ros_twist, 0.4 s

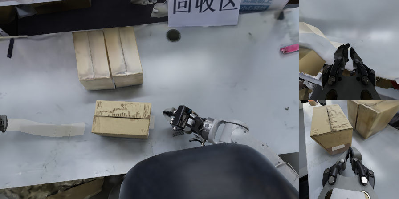R 333 -38 99, 47 82 -33, 87 -50 -1, 0. L 375 556 62, 5 -24 -97, 6 97 -24, 1. Camera 191 34 969, 22 -3 -97, -12 -99 0

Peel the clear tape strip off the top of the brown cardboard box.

right_twist: {linear: {x: 0.000, y: 0.001, z: 0.006}, angular: {x: 0.00, y: -0.01, z: 0.00}}
right_gripper: {position: 0.000}
left_twist: {linear: {x: 0.000, y: 0.027, z: -0.047}, angular: {x: 0.00, y: 0.01, z: 0.00}}
left_gripper: {position: 0.045}
